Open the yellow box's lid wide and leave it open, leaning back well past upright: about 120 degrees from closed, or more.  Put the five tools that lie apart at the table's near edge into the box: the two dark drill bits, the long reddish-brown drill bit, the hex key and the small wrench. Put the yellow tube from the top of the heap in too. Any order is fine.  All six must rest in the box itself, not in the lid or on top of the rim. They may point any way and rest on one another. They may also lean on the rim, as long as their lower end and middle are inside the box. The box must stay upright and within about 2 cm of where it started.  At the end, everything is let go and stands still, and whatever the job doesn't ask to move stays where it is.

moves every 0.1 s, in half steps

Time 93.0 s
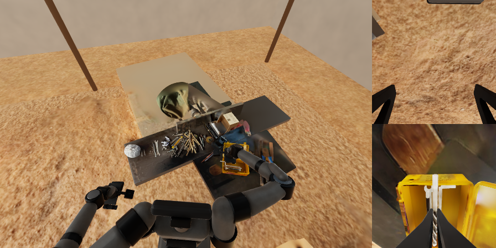C551 R577760377499600499515501599005e598665304 L413745314499600501495501400089e421651234

R565512486
R559526488
R536520492
R516530495
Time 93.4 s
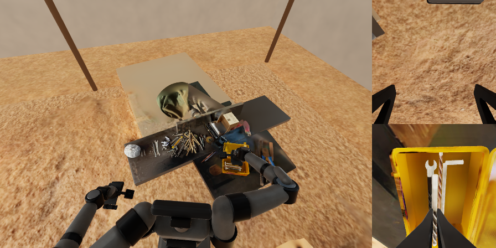C551 R587763374500600499515501599005e599665301 L413745314499600501495501400089e421651234

R504534506
R502536506
R496530506
R499516508
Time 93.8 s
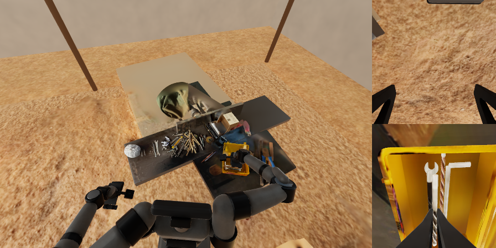C551 R587769374500600499516501599005e599668302 L413745314499600501495501400089e421651234

R501514508
R501512508
R501514508
R499510508
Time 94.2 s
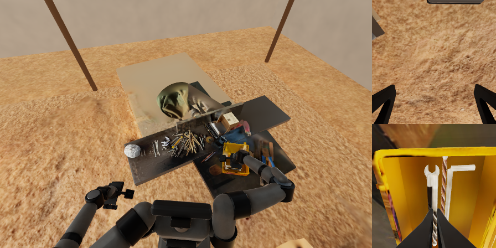C551 R587772373500600498515502599005e599669303 L413745314499600501495501400089e421651234

R501510508
R501510510
R501510508
R499506508
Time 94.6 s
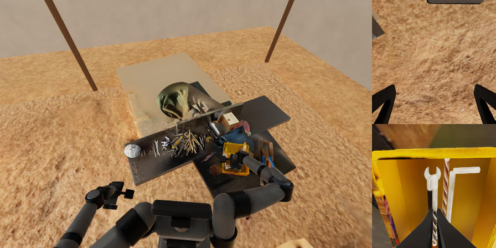C551 R587775373500600498515502599005e599670304 L413745314499600501495501400089e421651234

R499500510504498500514
R501498510504498500513
R503498510504498500509
R503498508
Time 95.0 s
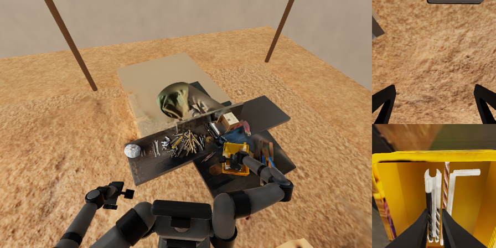C551 R587775373500600498515502599016e599671304 L413745314499600501495501400089e421651234

R503498508
R500498506
R500498506
hold
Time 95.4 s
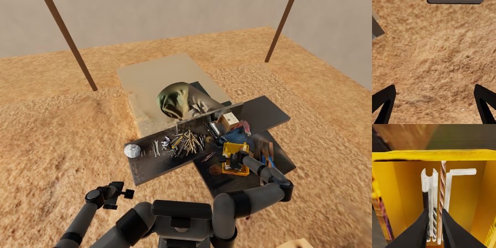C551 R587775374500600500514500599016e599670304 L413745314499600501495501400089e421651234

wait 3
R500482500
R500464500
R498444496
R498426500
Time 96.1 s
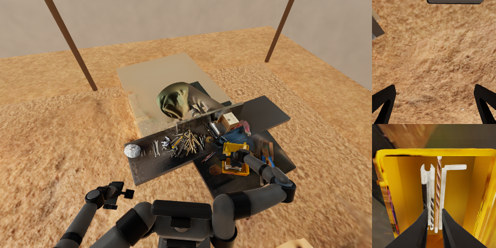C551 R587767375500600501513499599016e599667302 L413745314499600501495501400089e421651234

R479436509500494498500
R459454515502488496500
R439480520502482496513
R429494525500478496513
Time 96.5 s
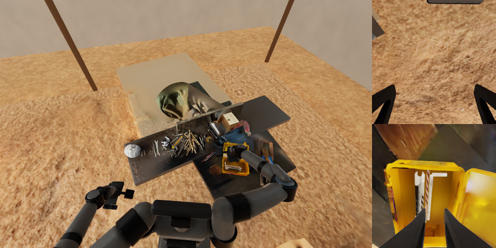C551 R581759380502600504507496600022e598663302 L413745314499600501495501400089e421651234

R430500527500478494508
R429502525500478494500
R432498529502478494500
R434498528502478494500
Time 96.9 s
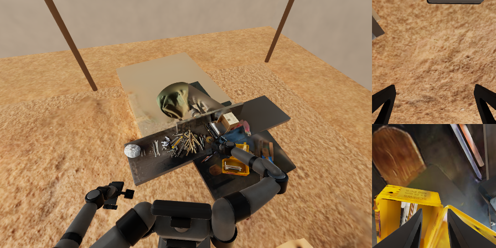C551 R565758387505600507489493599029e593666311 L413745314499600501495501400089e421651234

R436500528502480494500
R436500526502480494500
R434498526502480494500
R434498528501478492500
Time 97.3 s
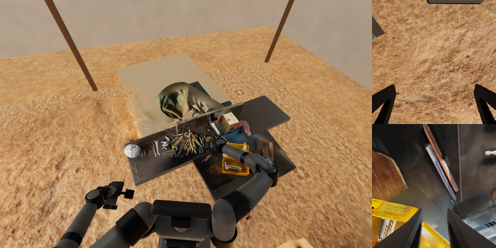C551 R552758393508599511475491596029e588668318 L413745314499600501495501400089e421651234

R434498528501478492500
R430498529502478494500e468518534
R432498529502478494500e466520532
R432496531504480494500
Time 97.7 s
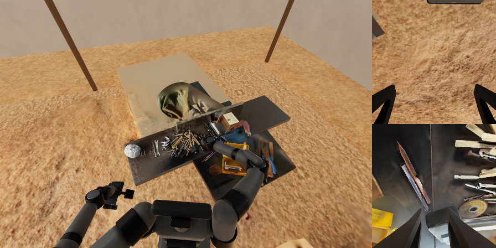C551 R541756400510598516461489592029e582670324 L413745314499600501495501400089e421651234

R431502525502480494500
R430500527502478494500
R430498529502478494500
R430498529502480494500
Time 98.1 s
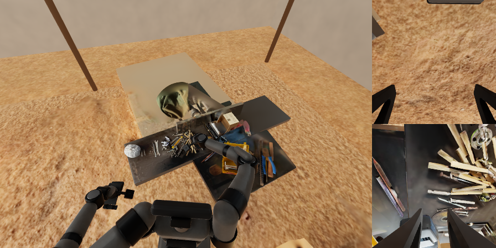C551 R526756407512597521446489584029e572673331 L413745314499600501495501400089e421651234

R430500527502480494500
R430500527502478494500
R430498529502478494500
R432498529502480494500
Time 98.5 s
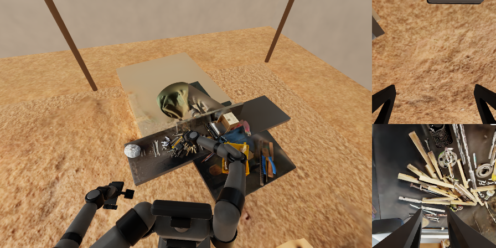C551 R513756415513596526434489574029e561675336 L413745314499600501495501400089e421651234

R430498527502480494500
R429500525502478494500
R428500527502478494500
R433500524502482496500
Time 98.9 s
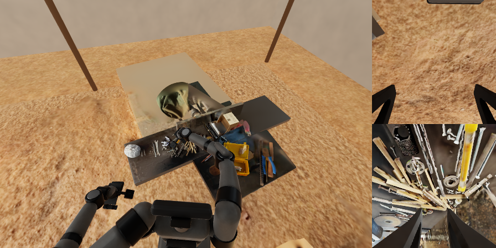C551 R502755421513595530424490564029e550678339 L413745314499600501495501400089e421651234

R453500513502488498500
R460502509502490498500
R467504514500490496500
R469506514502490498500
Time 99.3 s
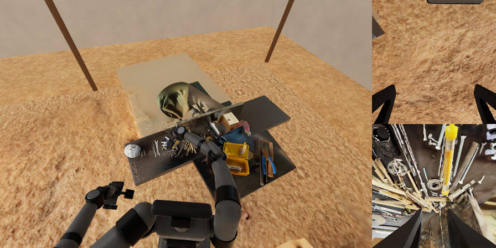C551 R494756425513594532419492558029e540680340 L413745314499600501495501400089e421651234

R462504508502490498500
R472504502500494500500
R484506501
R494512500
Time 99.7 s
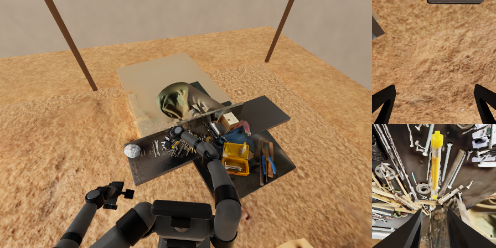C551 R490757426512594533417491555029e535681340 L413745314499600501495501400089e421651234

R498514500
R492512499500498500500
R490510501
R492510501
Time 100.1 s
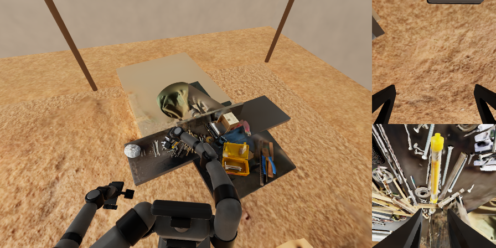C551 R489759426512594533417492554029e533682340 L413745314499600501495501400089e421651234

R494512500
R496508498
R496502498
hold
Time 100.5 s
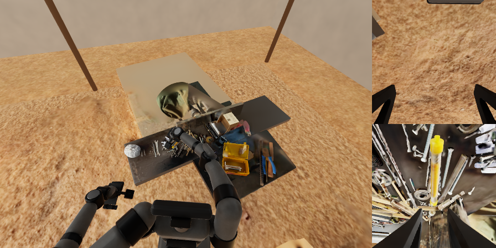C551 R489761426512594533417492554029e532683340 L413745314499600501495501400089e421651234

hold
R496500498
R496500498
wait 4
R496522500
R494544502500502500500
R494560498
R492562495
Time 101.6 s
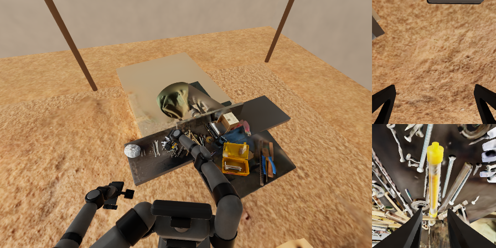C551 R489767427513593534417491555029e527686339 L413745314499600501495501400089e421651234

R489546493
R493534490
R498520494
R500510498
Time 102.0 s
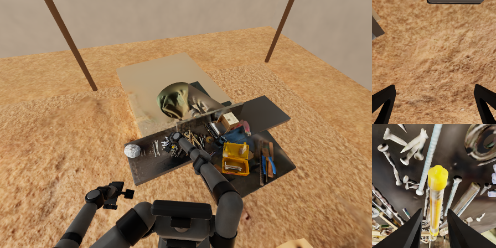C551 R488774427512593533417491555029e526691339 L413745314499600501495501400089e421651234

R498506498
R498504498
R498504498500502498489
R500502500500502498489
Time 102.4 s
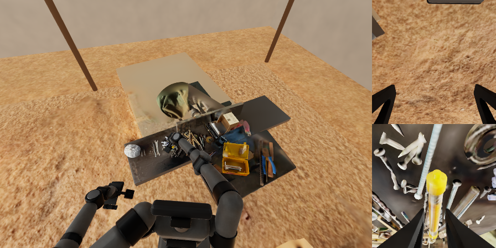C551 R488775427512593534417491555021e526692339 L413745314499600501495501400089e421651234

R500502498498500500484
R502500498498500500491
R504500500500500498495
R504500500500500498495
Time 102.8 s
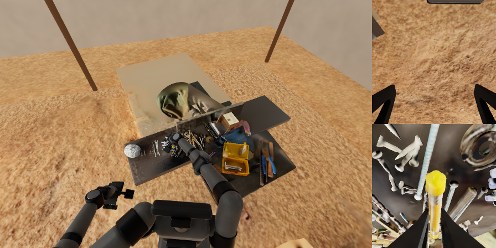C551 R487775427512593534417491555014e526692339 L413745314499600501495501400089e421651234

R502500500500500498495
R502488500500500500487
R502476500
R504452504e520472503
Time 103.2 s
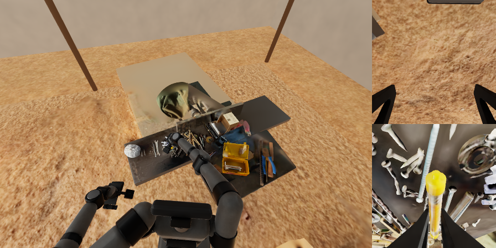C551 R486774425511594531417492555014e525691339 L413745314499600501495501400089e421651234

R511430509e538470505
R511426507
R513432509
R512464507
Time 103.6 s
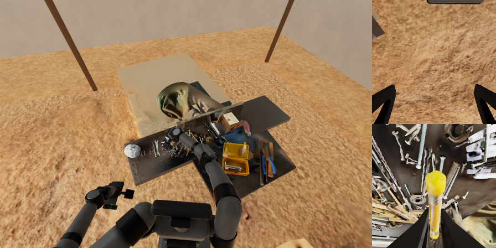C551 R486760426511594533417491555014e532685340 L413745314499600501495501400089e421651234

R510490505
R506500502
R504502500
R504502500
R506502500
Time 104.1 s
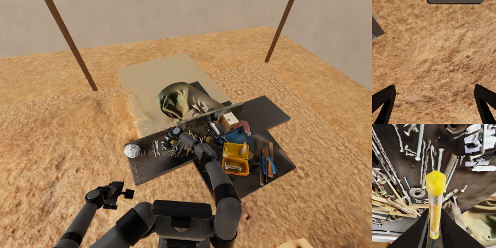C551 R487758427511593534417490554014e533684340 L413745314499600501495501400089e421651234

R504502500
hold
hold
hold
R514500493500506500490
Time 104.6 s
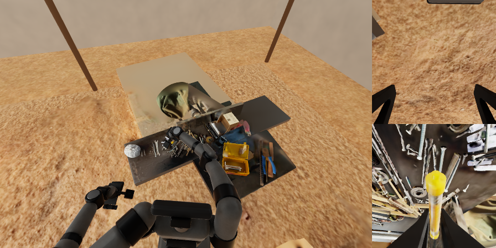C551 R487759427512593534417491555014e533684340 L413745314499600501495501400089e421651234

R529500486500510500490
R555500478498514498490
R573498479500520498490
R575496477500522498490
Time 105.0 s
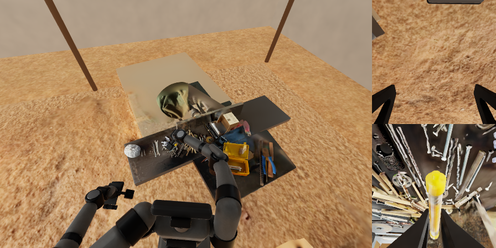C551 R497760421515594530424491565014e545683339 L413745314499600501495501400089e421651234

R573498475500520498490
R571498475500520498490
R571496475500520498490
R568496473500520498490
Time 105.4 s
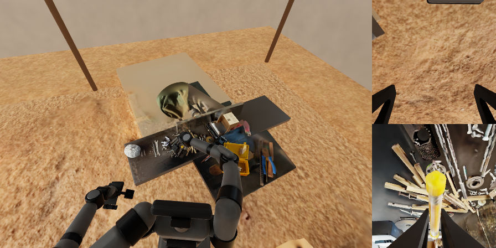C551 R510760415520594527434492575014e557681337 L413745314499600501495501400089e421651234

R568498473500520500490
R568498471500520500490
R570498473500520498490
R568496473498518498490
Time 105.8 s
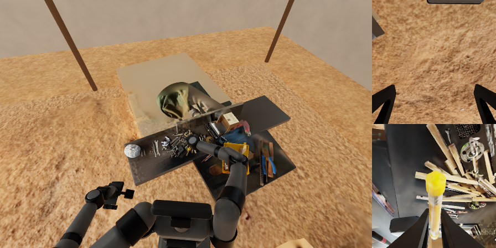C551 R521760410524594524444493583014e565679334 L413745314499600501495501400089e421651234

R566496472498518500490
R566498472500520500490
R566498474500520498490
R564498474500520498490
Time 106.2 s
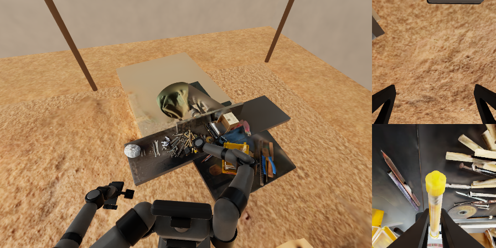C551 R536760403528594519458494590014e574676330 L413745314499600501495501400089e421651234

R564496474500520500490
R566496472500520500490
R568498471502520498490
R566498472502518498490
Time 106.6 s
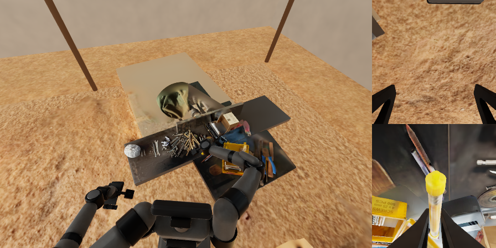C551 R549760396531594513471496596014e581674325 L413745314499600501495501400089e421651234

R562498474500518500490
R565496476502520500490
R565496476502520500490
R564498474502518500490
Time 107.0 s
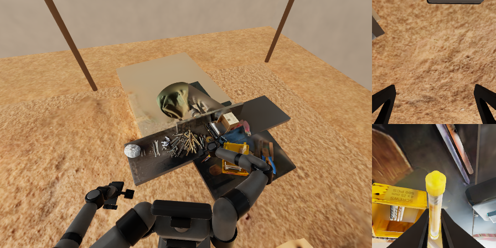C551 R561760390532594508485497599014e586672320 L413745314499600501495501400089e421651234

R564498474502518500490
R564498472500520500490
R564500472500520500490
R564500474502518500490
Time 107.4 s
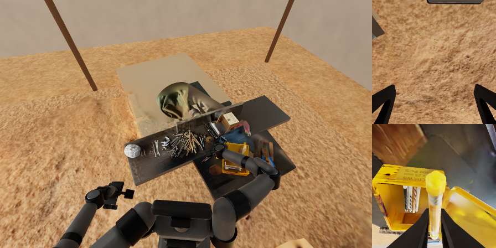C551 R573759385534594504497497600014e591670315 L413745314499600501495501400089e421651234

R564498474502518500490
R560506474502518498490
R555516476502518498490
R531514486500510500490
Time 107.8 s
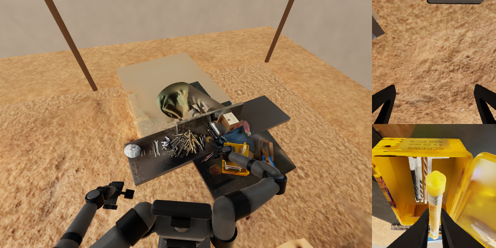C551 R585760380535594500510497599014e595669310 L413745314499600501495501400089e421651234

R516524495
R508532501
R506534502502502500490
R498530504
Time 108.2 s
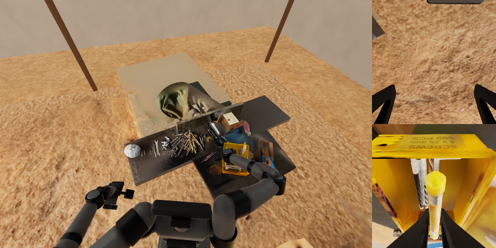C551 R588766377535594497513498599014e595672310 L413745314499600501495501400089e421651234

R497516508
R499510510
R501510510
R501510510
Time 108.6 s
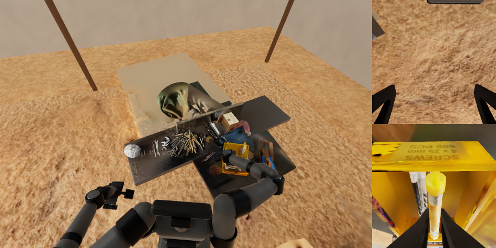C551 R587769377535594497513498599014e595674311 L413745314499600501495501400089e421651234

R499510508
R499508510
R499508510
R499510508
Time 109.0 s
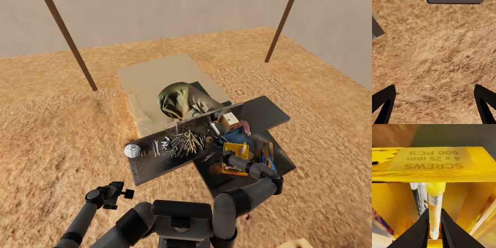C551 R587772377534594497514499599014e595675312 L413745314499600501495501400089e421651234

R499504510
R499500510
R501496512
R501496510
R501496510
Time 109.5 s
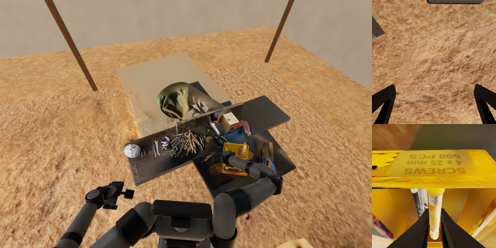C551 R587773377534594497513499599014e595676312 L413745314499600501495501400089e421651234

R501496510
R501498508
R500500504
hold
